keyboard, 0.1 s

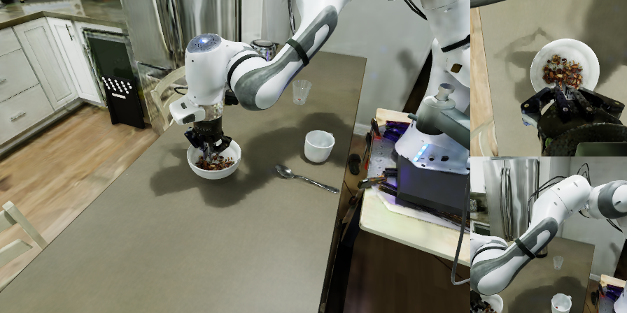R -79 546 613, -5 99 12, 95 8 -29, 14. Camera 620, 0 67 74, 100 0 0

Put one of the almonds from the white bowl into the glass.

> f2
